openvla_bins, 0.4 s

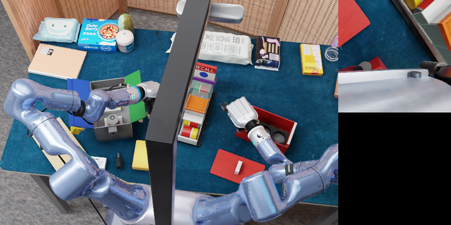R 229 26 1512, -21 32 93, -53 -83 17, 75, tips -23 59 137, -29 152 136, -29 83 76, -47 87 73, -63 88 64. L -32 3 1464, 38 84 38, 62 -54 58, 58, tips 33 71 137, 38 147 134, 36 85 76, 53 87 71, 71 91 66. Camera 1463, 0 -48 -87

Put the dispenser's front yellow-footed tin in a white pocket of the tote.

89 142 122 147 139 72 211 128 128 128 128 128 128 128 128 128 128 128 128 128 128 128 128 128 128 128 128 128 168 128 128 128 128 128 128 128 128 128 128 128 128 128 128 128
